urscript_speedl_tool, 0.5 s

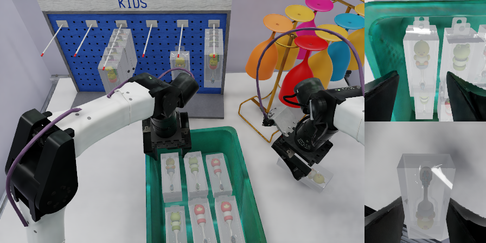R 272 639 386, -12 98 17, 72 -3 70, 48. L -64 644 439, -2 97 26, 100 -1 9, 66. Camera 751, -3 76 65, 100 4 0

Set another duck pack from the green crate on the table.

speedl(in_tool([-0.096, 0.023, 0.064, 0.17, -0.02, -0.24]), a=5) # right
rq_move(157) # right
speedl(in_tool([0.001, -0.001, -0.001, 0.00, 0.00, 0.00]), a=5) # left
rq_move(70) # left
